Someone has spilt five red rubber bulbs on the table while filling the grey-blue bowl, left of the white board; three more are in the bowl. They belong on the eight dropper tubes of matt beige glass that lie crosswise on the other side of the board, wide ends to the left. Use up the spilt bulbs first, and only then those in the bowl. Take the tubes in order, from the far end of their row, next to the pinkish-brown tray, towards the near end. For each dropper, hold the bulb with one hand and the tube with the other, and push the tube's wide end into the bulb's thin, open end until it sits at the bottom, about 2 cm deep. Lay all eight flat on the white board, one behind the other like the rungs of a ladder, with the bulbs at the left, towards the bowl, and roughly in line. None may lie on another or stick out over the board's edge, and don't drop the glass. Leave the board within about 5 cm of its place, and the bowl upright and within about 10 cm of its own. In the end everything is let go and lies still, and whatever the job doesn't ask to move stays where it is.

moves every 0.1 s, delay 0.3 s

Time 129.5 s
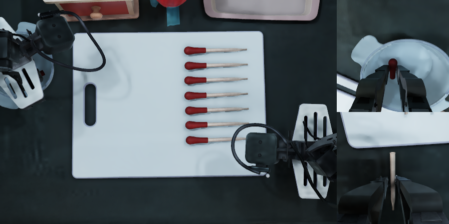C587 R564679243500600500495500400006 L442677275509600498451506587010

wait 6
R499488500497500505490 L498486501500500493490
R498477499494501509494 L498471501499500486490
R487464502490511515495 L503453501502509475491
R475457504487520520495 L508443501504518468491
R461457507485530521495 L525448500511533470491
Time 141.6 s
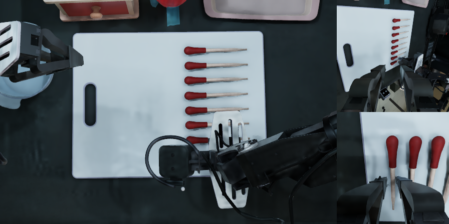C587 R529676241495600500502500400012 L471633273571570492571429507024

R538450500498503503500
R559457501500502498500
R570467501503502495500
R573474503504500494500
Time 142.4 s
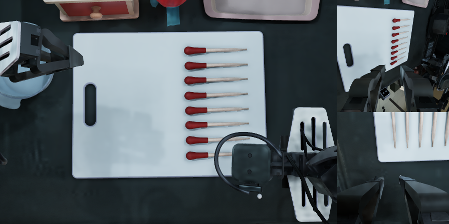C587 R555653240494600499498499400017 L471633273571570492571429507024

R511501505
R505504504
R503504504
R503504504
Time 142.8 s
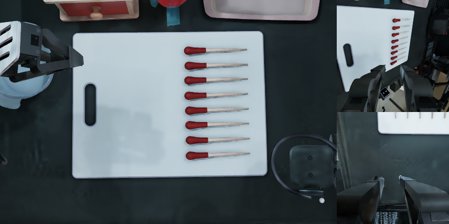C587 R568647241494600498502498400017 L471633273571570492571429507024

R502504503
R501503501
R501502501
hold
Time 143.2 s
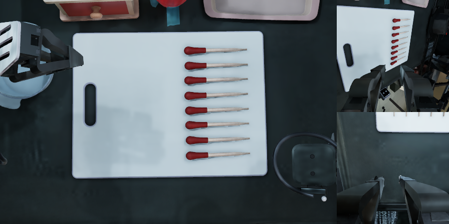C587 R569648241494600499502499400017 L471633273571570492571429507024

hold
hold
hold
hold
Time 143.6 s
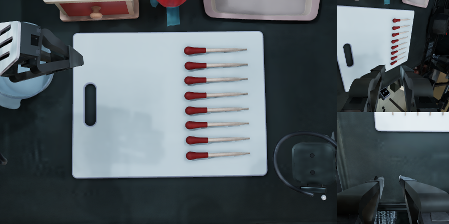C587 R569648242494600499502500400017 L471633273571570492571429507024

hold
hold
hold
hold
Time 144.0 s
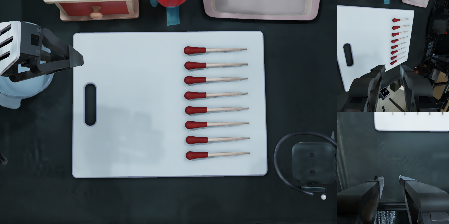C587 R569648242494600500502500400017 L471633273571570492571429507024

hold
hold
hold
hold
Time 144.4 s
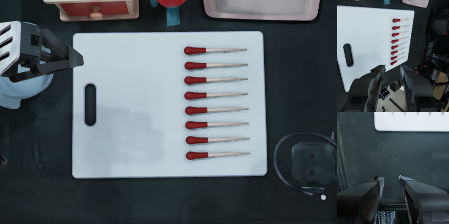C587 R569648242495600500502500400017 L471633273571570492571429507024

done
